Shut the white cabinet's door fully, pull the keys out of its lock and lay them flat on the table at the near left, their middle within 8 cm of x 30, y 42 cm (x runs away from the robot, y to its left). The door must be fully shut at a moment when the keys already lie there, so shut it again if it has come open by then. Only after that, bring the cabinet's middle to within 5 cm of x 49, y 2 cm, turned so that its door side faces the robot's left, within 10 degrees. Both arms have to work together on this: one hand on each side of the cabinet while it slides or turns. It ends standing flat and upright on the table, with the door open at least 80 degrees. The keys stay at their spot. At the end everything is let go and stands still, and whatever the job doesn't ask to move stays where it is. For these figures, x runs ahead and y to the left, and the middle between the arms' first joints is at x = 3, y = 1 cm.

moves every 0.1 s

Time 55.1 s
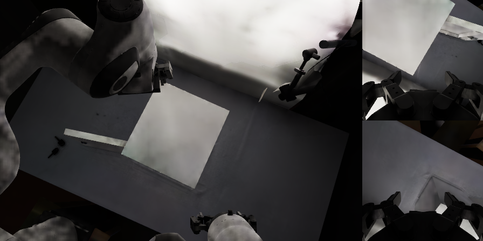C576 R525696236500599517400501498085e460633124 L477686322500600499400500492085e406606226

L502501502
L502501502
L502501502
L502501502
L502501502
L502501502
L502501502
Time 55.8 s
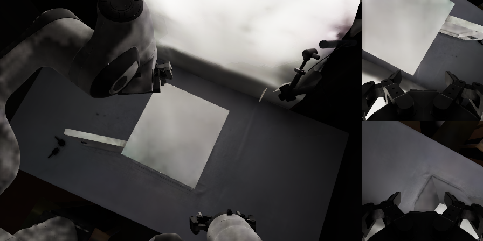C576 R524696236500599517400501498085e460633124 L477686322500600499400500493085e406606226

L502500502
L502499502
L501499501
L501499501
hold
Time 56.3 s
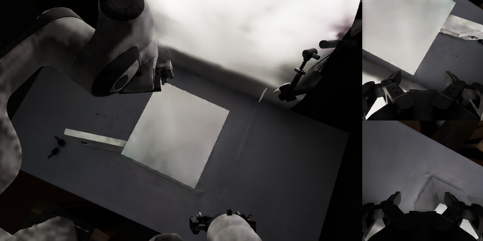C576 R524696236500599517400501498085e460633124 L477686322500600499400500493085e406606227

hold
hold
hold
hold
hold
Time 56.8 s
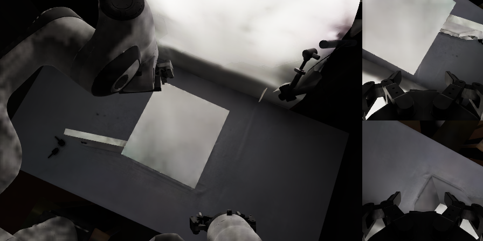C576 R524696236500599517400501498085e460633124 L478686322500600499400500493085e406606227

hold
hold
hold
hold
hold
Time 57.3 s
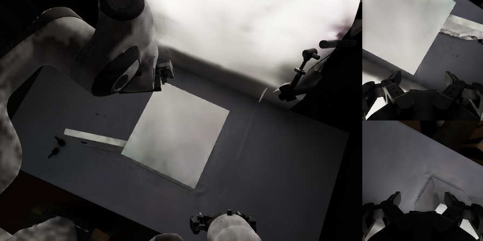C576 R524696236500599517400501498085e460633124 L478686322500600499400500493085e406606227

hold
hold
hold
hold
hold
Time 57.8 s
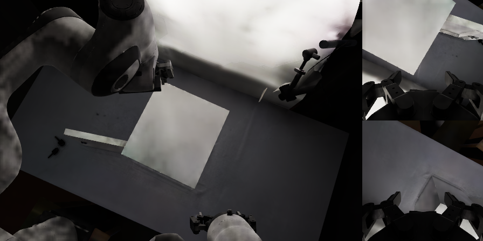C576 R524696236500599517400501498085e460633124 L477686322500600499400500493085e406606227

done
